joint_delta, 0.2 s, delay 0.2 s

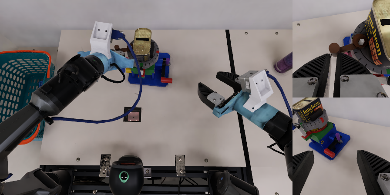R joints -27 65 -32 76 57 -96, 308 -218 193, 71 55 -44, 52 -83 -19, 68. L joints -34 95 -73 26 37 -39, 417 85 172, 65 -12 -75, -18 -98 0, 8. Camera 109 -27 685, 29 1 -96, 1 -100 -1

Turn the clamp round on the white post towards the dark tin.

R500500500500500500501 L538496500412461642499
